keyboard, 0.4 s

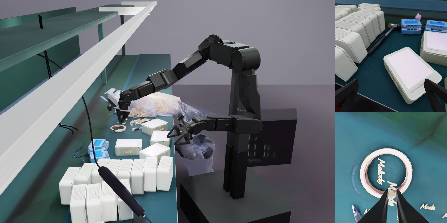R -302 792 1976, -22 97 -9, -42 -1 91, 13. L 24 720 1549, -85 40 -34, -36 3 93, 99. Camera 840, 0 34 94, 100 0 0

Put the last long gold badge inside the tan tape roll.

R> a12 f2 s5 e3 j1 x13
